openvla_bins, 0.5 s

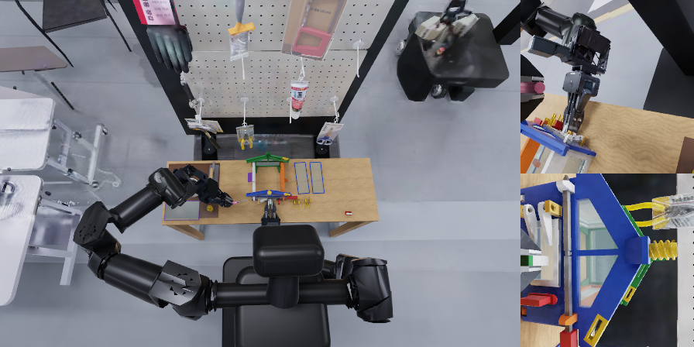R 45 145 1274, 0 -84 54, 100 1 1, 10. L -127 113 1109, 71 49 51, -5 -69 72, 11. Camera 1354, 0 -32 -95

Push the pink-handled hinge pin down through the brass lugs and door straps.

128 128 128 128 128 128 0 136 127 123 71 151 93 0
